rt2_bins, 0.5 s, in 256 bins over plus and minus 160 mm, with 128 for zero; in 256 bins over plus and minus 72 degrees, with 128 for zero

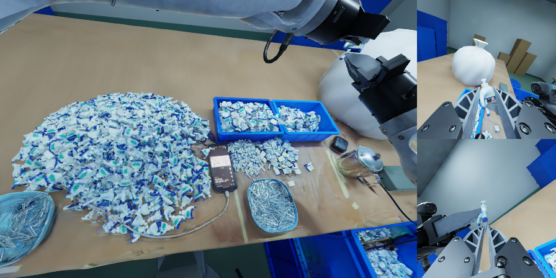R 402 -387 334, 99 10 0, 8 -73 -68, 4. L 419 -390 356, 5 -96 -26, -94 -13 30, 25. Camera 152 -21 470, 47 -20 -86, -15 -98 15

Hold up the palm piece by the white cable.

0 126 127 127 128 127 127 255 128 128 128 128 128 128 255
